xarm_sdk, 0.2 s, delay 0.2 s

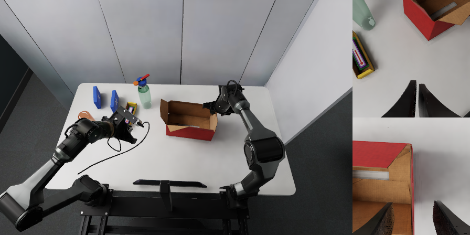R 350 -232 183, 21 4 -98, -7 -100 -5, 40. L 210 156 269, 46 -32 -83, -58 -82 -1, 0. Camera -158 -40 978, 51 1 -86, 2 -100 0
right.set_servo_cartesian([350.1, -232.0, 182.9, -177.1, -11.9, -4.5])
right.set_gripper_position(363)
left.set_servo_cartesian([210.3, 155.6, 268.9, -179.5, -33.9, -35.5])
left.set_gripper_position(0)

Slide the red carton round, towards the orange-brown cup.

right.set_servo_cartesian([346.5, -228.8, 169.2, -176.2, -10.7, -4.2])
left.set_servo_cartesian([212.0, 153.5, 275.7, -179.5, -35.6, -35.5])
